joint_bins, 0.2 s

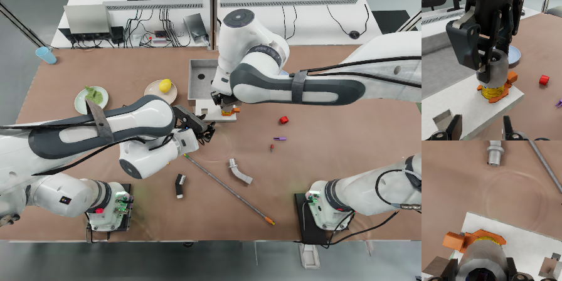R joints 20 7 36 -106 -5 111 -140, 341 -44 314, 0 -1 -100, -34 94 -1, 50. L joints -22 -22 -39 -145 105 171 -127, 259 33 318, 66 -54 -53, -63 -78 0, 42. Camera -54 20 937, 35 1 -94, -1 -100 -1

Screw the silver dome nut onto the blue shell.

128 128 128 127 128 129 128 32 128 128 128 128 128 128 128 127
